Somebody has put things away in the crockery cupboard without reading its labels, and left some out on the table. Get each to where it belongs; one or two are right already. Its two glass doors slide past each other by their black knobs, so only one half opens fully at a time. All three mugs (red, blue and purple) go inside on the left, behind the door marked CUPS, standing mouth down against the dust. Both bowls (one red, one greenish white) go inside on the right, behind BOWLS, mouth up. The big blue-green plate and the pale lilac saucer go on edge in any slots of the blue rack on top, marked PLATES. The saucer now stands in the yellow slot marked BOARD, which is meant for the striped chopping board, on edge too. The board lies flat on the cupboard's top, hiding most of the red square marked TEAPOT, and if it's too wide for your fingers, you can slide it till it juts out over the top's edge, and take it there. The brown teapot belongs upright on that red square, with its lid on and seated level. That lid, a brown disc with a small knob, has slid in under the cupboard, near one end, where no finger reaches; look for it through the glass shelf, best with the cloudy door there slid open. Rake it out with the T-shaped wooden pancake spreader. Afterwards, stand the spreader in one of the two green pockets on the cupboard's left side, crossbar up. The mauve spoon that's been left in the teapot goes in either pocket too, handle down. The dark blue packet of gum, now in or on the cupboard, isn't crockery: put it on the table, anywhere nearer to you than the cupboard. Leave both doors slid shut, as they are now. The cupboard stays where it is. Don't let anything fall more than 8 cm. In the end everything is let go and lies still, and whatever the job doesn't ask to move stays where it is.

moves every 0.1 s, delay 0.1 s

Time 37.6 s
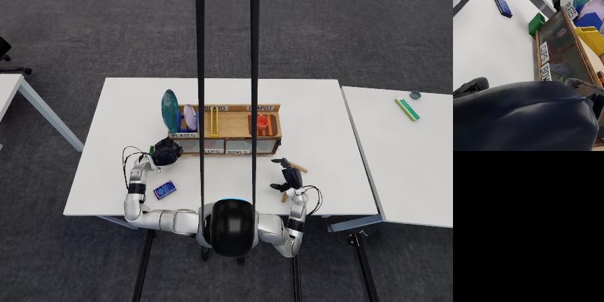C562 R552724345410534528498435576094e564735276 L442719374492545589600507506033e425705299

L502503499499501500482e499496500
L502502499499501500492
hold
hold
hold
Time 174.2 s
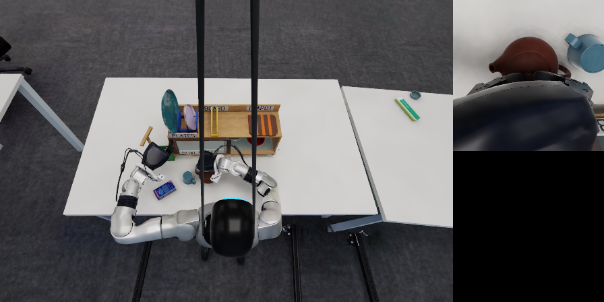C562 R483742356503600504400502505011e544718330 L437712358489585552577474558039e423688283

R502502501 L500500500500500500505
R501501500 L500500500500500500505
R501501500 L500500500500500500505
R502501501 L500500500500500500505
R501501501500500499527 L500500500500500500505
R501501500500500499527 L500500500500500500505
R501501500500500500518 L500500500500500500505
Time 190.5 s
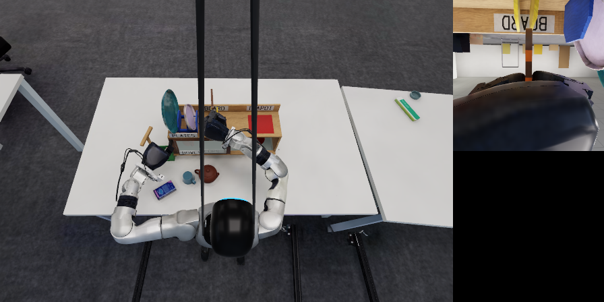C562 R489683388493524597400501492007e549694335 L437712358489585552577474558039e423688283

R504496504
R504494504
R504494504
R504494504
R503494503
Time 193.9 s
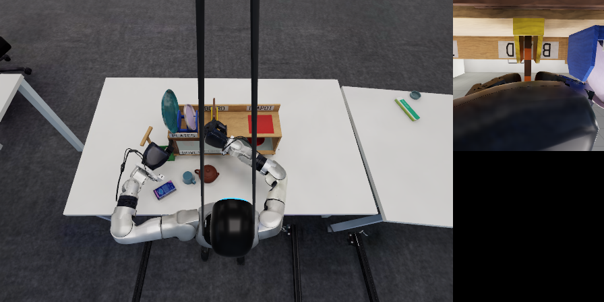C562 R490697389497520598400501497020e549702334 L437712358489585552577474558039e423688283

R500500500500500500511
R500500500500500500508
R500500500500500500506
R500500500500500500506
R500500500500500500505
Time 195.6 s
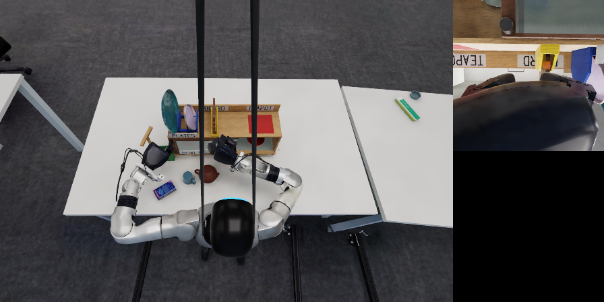C562 R501704371497529596400501496032e564704327 L437712358489585552577474558040e423688283

R517532493494497498507
R508522504497498498506
R506518512498500499505
R501512517499500499505
R498509519500500499505
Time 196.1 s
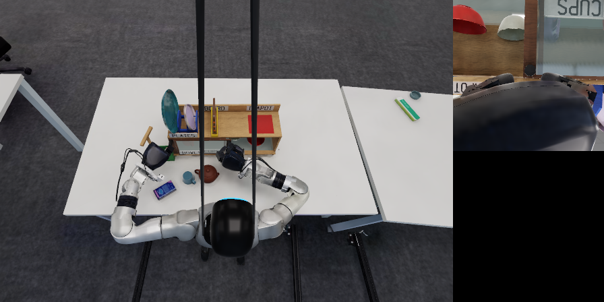C562 R507716371495538593400502494034e570708321 L437712358489585552577474558040e423688283

R498506516500500499505
R500506513500500499505
R500504506500500499474
R499502502500500499474
R499501500500499500482
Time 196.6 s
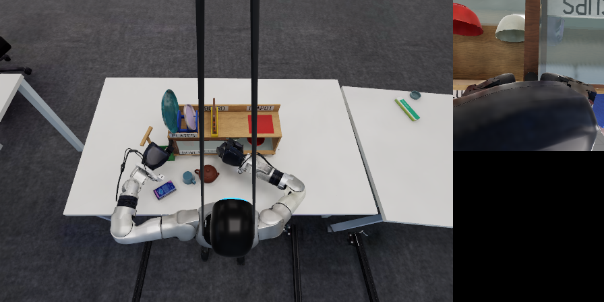C562 R507718376496538593400503494026e567709323 L437712358489585552577474558040e423688283

R499501500500499500491
hold
hold
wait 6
R510500500
R520500501
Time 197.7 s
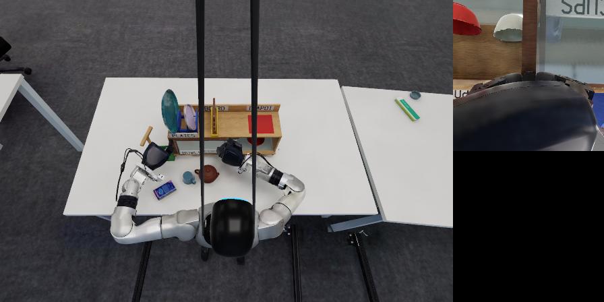C562 R507718376495537593400502493015e568708322 L437712358489585552577474558040e423688283

R540500502
R553500502
R561500502
R562500503
R563500503
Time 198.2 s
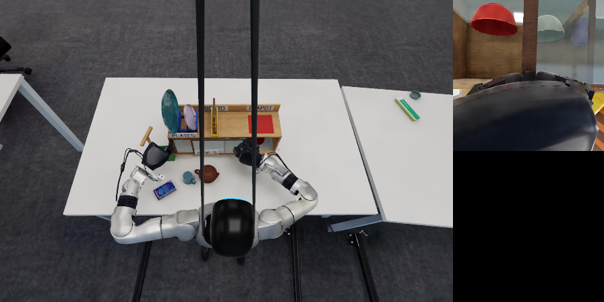C562 R527718377495536593400503493015e577705314 L437712358489585552577474558040e423688283

R565500503
R563500503
R560500503
R549500502
R541500502
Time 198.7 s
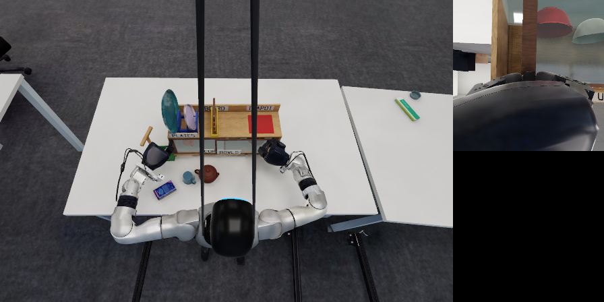C562 R553718378493537593400503491015e582701306 L437712358489585552577474558040e423688283

R529500501
R523501501
R514501500
R509500500
R506500500499503499531
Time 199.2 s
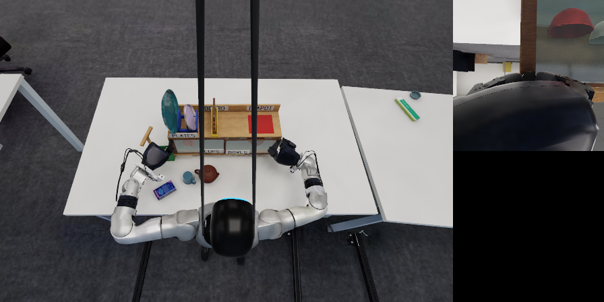C562 R561718378492537593400502490015e582700306 L437712358489585552577474558040e423688283

R504501500499503499531
R504500500500503499522
R502499499500501500515
R502498499501501500510
R503498499500501500508
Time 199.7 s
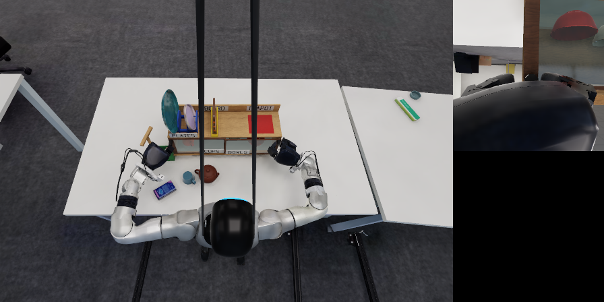C562 R562719378494538592400502493034e582700306 L437712358489585552577474558040e423688283

R503498499501501500507
R503498499501501500506
R501498500500500500505
R501498500500500500505
R501499500500500500505
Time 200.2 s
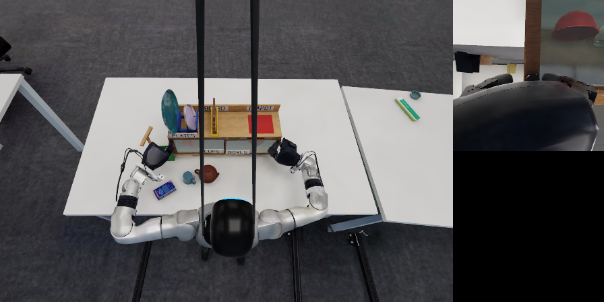C562 R562719378495538592400503494037e582700305 L437712358489585552577474558040e423688283

R501499500500500500505
hold
R501498496
R501496492
R500494488
R499493487
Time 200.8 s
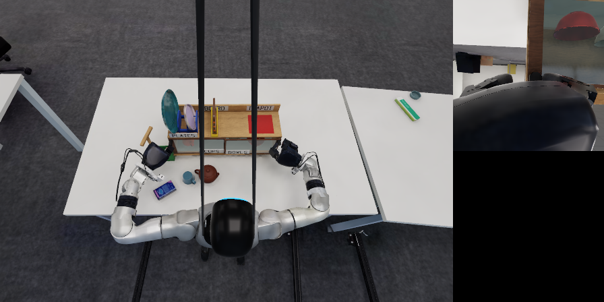C562 R563718376496539592400504494037e583699303 L437712358489585552577474558040e423688283

R498492484500499501517
R497493482499498502517
R486498480495494503526
R476502480492491504522
R459511481487485504529
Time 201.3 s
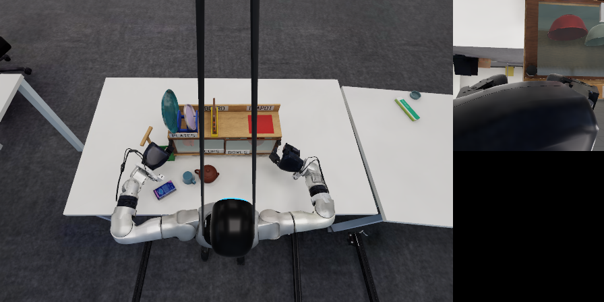C562 R561715368492541591400501490052e584695298 L437712358489585552577474558040e423688283

R449517483483481505524
R438522485480476503531
R434527485477474501525
R432529484477473497518
R432529484479473493512
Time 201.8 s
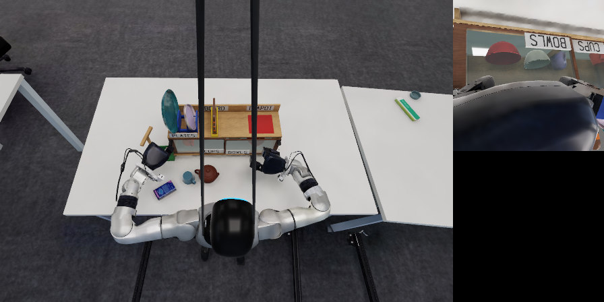C562 R539720363464558574408490463079e583697304 L437712358489585552577474558040e423688283

R433530483481473487509
R434530482483473484507
R437529482486475479506
R438529483489478476505
R448529486493483477505e439501529
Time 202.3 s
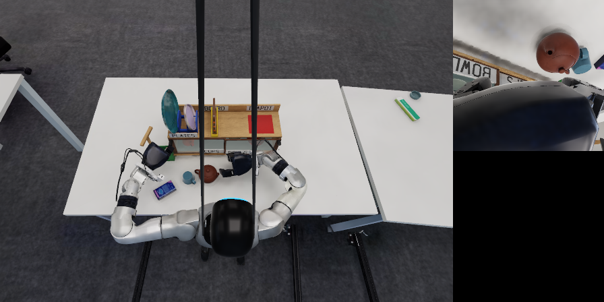C562 R503731356452582532432489427086e564701327 L437712358489585552577474558040e423688283

R459529489495488479505e442502518
R474525496498494483505
R481520500501496486505
R490520503501499490500
R492519503501498493500
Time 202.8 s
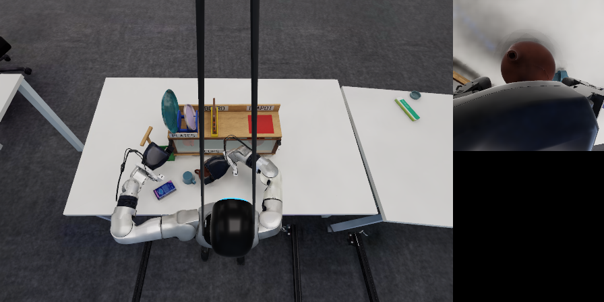C562 R486741352470593520443499418087e543702335 L437712358489585552577474558040e423688283

R497512503501499496500
R500507502502499497500
R501503500
R500502499
R500502499
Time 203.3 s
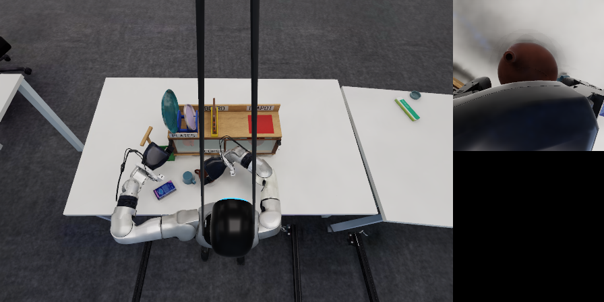C562 R484745353473594520443501418087e538702335 L437712358489585552577474558040e423688283

R500502499
hold
hold
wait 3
R498506501
R498512502
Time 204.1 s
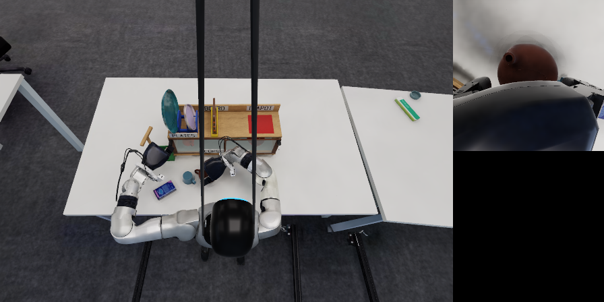C562 R485745353474594520444502417087e538702335 L437712358489585552577474558040e423688283

R498516503
R499517504
R499515504
R500514504
R500512504
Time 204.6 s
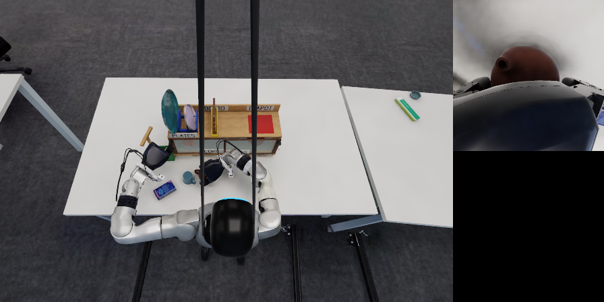C562 R482751354473594520445503417087e533705334 L437712358489585552577474558040e423688283

R500511503
R502509502500501499460
R503507500499501499460
R504505499499501498460
R504505500499501498460
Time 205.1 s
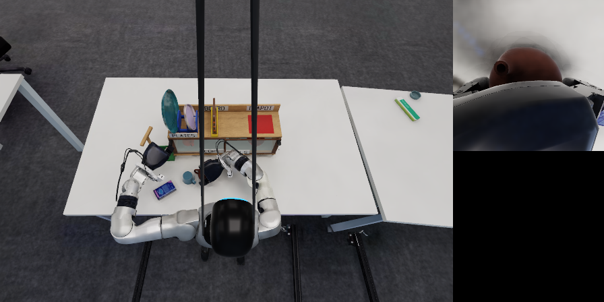C562 R481753355472594521445502417088e531707334 L437712358489585552577474558040e423688283

R504506499499501498460
R504506500
R503505499
R504505499
R503505499
R504505500
R504505500
R503505499
R503505499
R503496499
R502486498
R503475499499504499490
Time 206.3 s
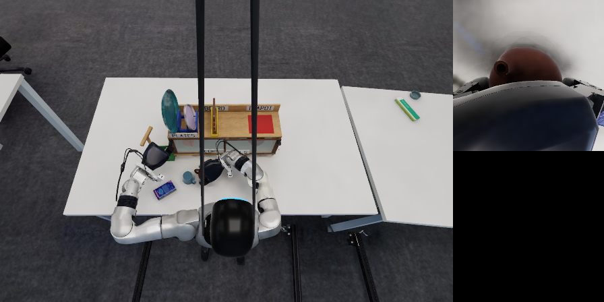C562 R482752355474594521444503417088e532706334 L437712358489585552577474558040e423688283

R500464500498507503490
R497466500498506505490
R496474499498505505490
R495484499498502504490
R495488500499501504490
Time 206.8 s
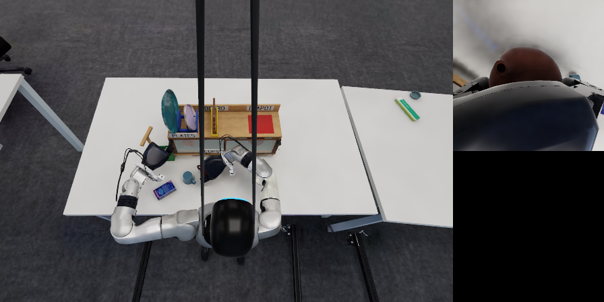C562 R485744356479595522437504422088e538702335 L437712358489585552577474558040e423688283

R495490500500500504490
R495490500500500504490
R495491500500500504490
R495491501500500504490
R496493501500500503490
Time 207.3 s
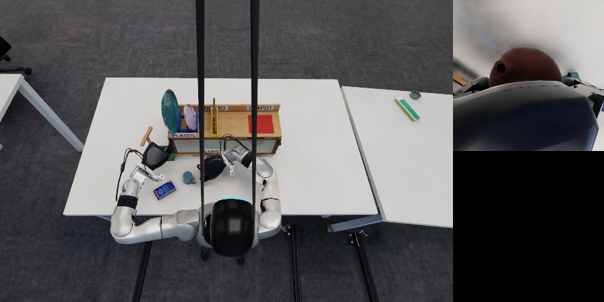C562 R485743356478595522436503423088e538702335 L437712358489585552577474558040e423688283

R497495500
R498498500
hold
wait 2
R502495502500503500490
R504490504501507500490
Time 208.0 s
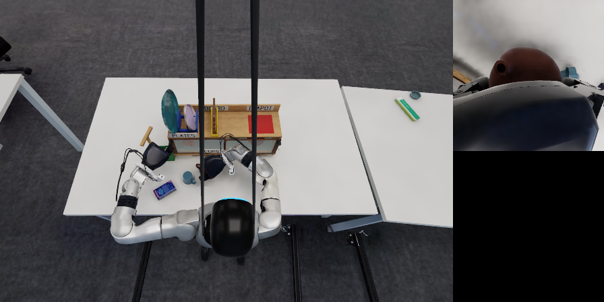C562 R484742356476595522436502423088e539701335 L437712358489585552577474558040e423688283

R509480506502512500490
R511474506502515500490
R513469505502516500490
R514466504503517500490
R518461505504519499490
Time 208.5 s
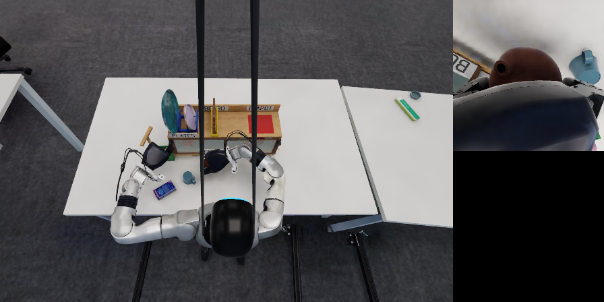C562 R490732360483594531421506439088e548698335 L437712358489585552577474558040e423688283

R519456506505521499490
R525451507505524499490
R530447509504526500490
R534453516503528501490
R534459523502528503490
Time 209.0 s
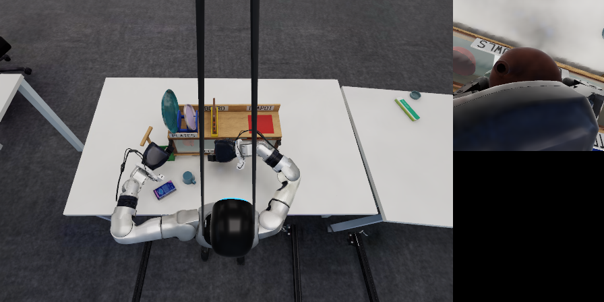C562 R502712364500591542405513472088e559691331 L437712358489585552577474558040e423688283

R538469534501530503490
R541473541500532503490
R544480548499534502490
R545486550499534501490
R545494548498533500490
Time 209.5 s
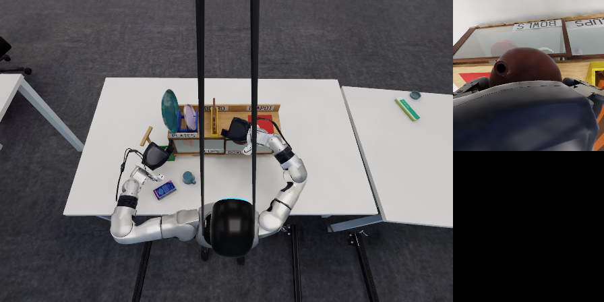C562 R518699379516590540402510517088e561685328 L437712358489585552577474558040e423688283

R544498545498531500490
R543500540498530502490
R543500536498529503490
R537505527498524503490
R533510520499520502490
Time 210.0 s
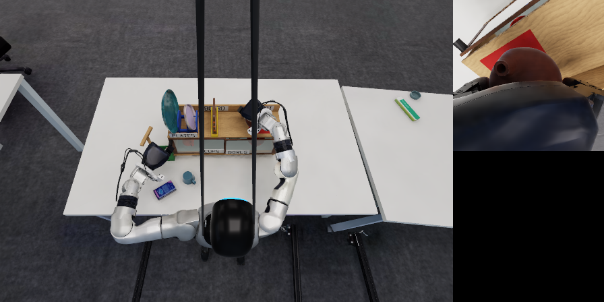C562 R533697397526593527418506556088e554682332 L437712358489585552577474558040e423688283

R524517512499513500490
R515520507500508498490
R508520502500503497490
R503516500500501497490
R502508499500501497514
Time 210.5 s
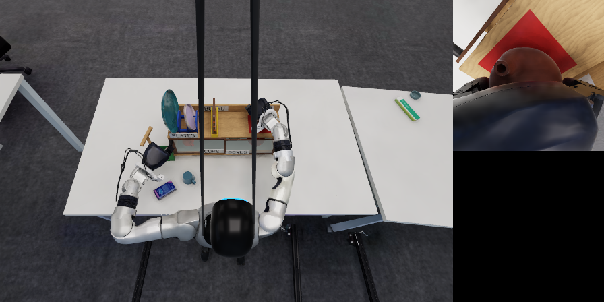C562 R540705400526594522426505567088e552685333 L437712358489585552577474558040e423688283

R503503500500501497510
R504503500500501497507
R504503500
R504502500
R504503499
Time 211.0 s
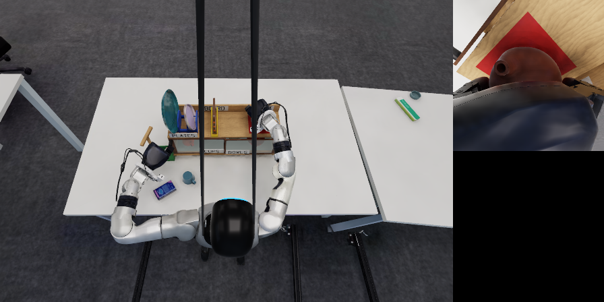C562 R540706400526594523427504568088e553686333 L437712358489585552577474558040e423688283

R504503499
R502503500
R502503500
R501502500
hold
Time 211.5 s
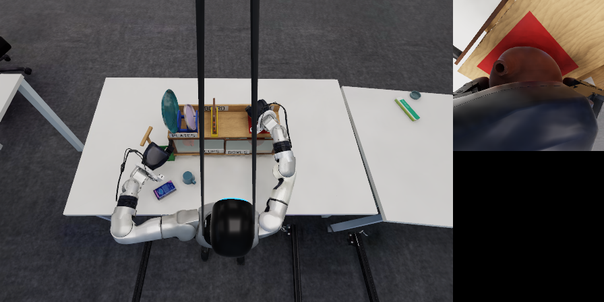C562 R540706400528593523427505568088e553686333 L437712358489585552577474558040e423688283

hold
R498491497 L501500502504504503500
R495480495 L503500504508507506500
R491467493500500502500 L505502507515514514500
R488458494500500506500 L507502510520518519500
R486468488496502519500 L508503510521522524500
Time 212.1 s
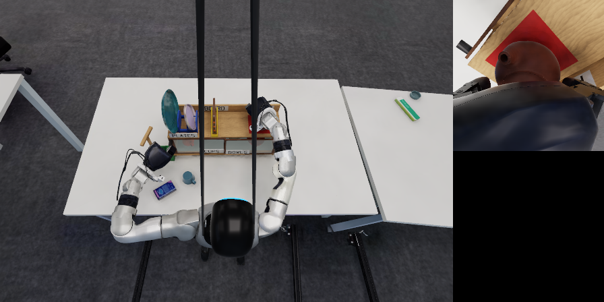C562 R540701399531593521428508569088e553683332 L439712359490579561583473549040e423688284

R487483481493504530500 L507504510520523525500
R489493476490503541500 L505507511516521524500
R484495473489501546500 L501513512512516522500
R484496471488498548500 L498523514505511517500
R487495470488497547500 L496530516499507514500
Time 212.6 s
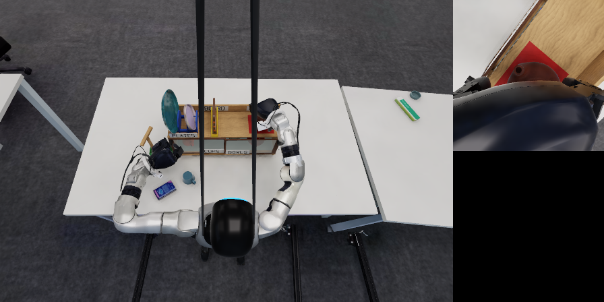C562 R537697391484598507436484575088e562688329 L444710366494547588599495509040e423688292

R489492473492496540500 L495524516497504510500
R492492475494496533500 L493520515497501506500
R494491478497495528500 L493516511497499503500
R496493478498495526500 L495511509
R498495478499496524500 L496506505498500502469
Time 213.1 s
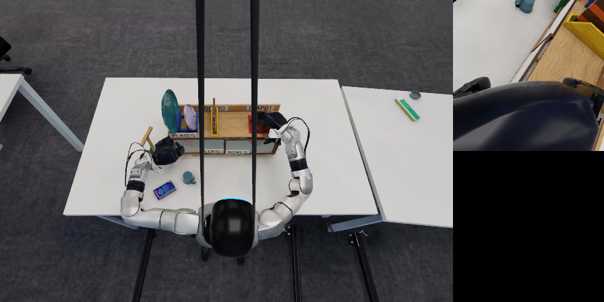C562 R536700381440579493447467578088e571699322 L443717373494547588600504504040e424698299

R499496477499497523500 L498503502499500501469
R500496478500497521500 L499502500499500501478
R502497480501498520500e507522482 L500501500500500501489
R505498482502499518500e506521481
R506498482503501517500
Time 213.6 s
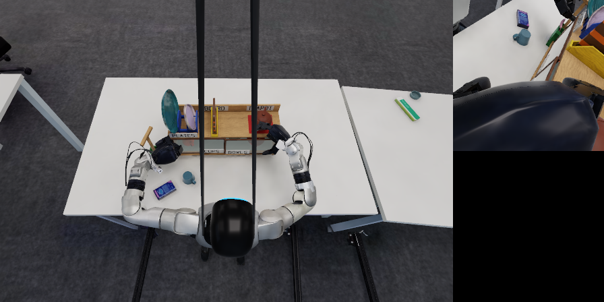C562 R536705371417554486458456580088e576709313 L442719374493548587600505505015e424699301

R508500482504502516500
R509502481504503515500
R512504479505505514500
R514507477505508513500
R518510474506511510500
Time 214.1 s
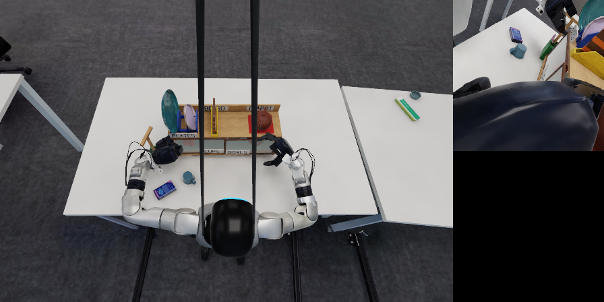C562 R540712362407535491473450582088e579717300 L442719374493548587600505505015e424699301

R521512472507514508500
R522510472508516503500
R522509473508516499500
R516503479508512496500
R512499486507509496500
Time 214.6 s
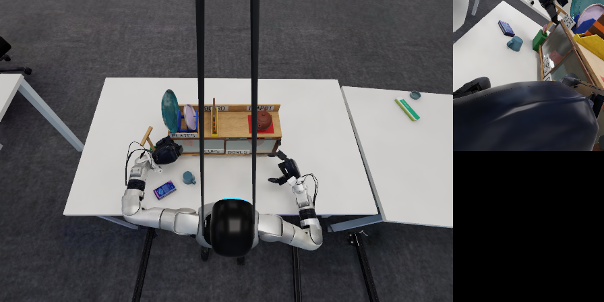C562 R550722350405528514496447584088e580719281 L442719374493548587600505505015e424699301

R506495493505504497500
R503495497504502499500
R501495499
R500496499
R501496499
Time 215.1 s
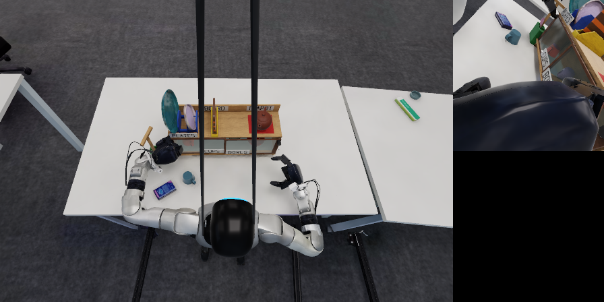C562 R552722347407530520499443582088e579718276 L442719374493548587600505505015e424699301

R501496499
R500498499
hold
hold
hold
